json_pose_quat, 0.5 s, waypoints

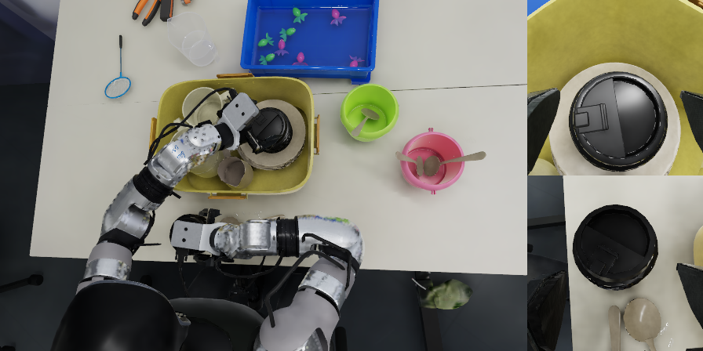R 152 84 93, 7 70 -72, 100 -10 0, 82. L 386 -64 136, 45 -63 -63, -81 -59 1, 83. Camera 149 -200 874, 16 18 -97, 1 -98 -18
{"right": {"position": [0.152, 0.084, 0.093], "rotation": [0.255, -0.687, -0.621, -0.278], "gripper": 0.082}, "left": {"position": [0.386, -0.064, 0.136], "rotation": [0.198, 0.807, -0.408, 0.379], "gripper": 0.083}}

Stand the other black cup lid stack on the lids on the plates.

{"right": {"position": [0.151, 0.091, 0.086], "rotation": [0.259, -0.690, -0.613, -0.285], "gripper": 0.083}}
